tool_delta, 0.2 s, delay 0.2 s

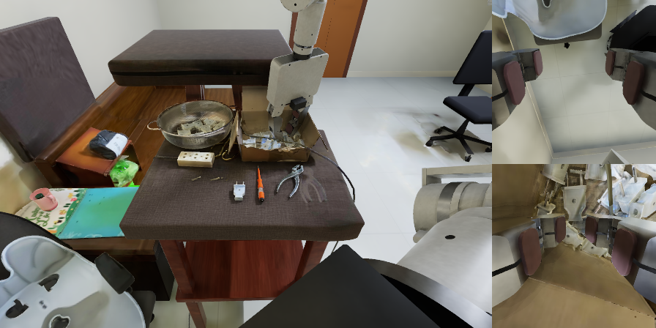R 132 446 685, -3 98 21, -90 6 -42, 39. L -616 502 56, 4 100 -4, 99 -5 -10, 102. Base. Head -35 40. Camera 475, 0 65 76, 100 0 0

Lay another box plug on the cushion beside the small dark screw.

R503500502500500500483 L500500500 B500500500
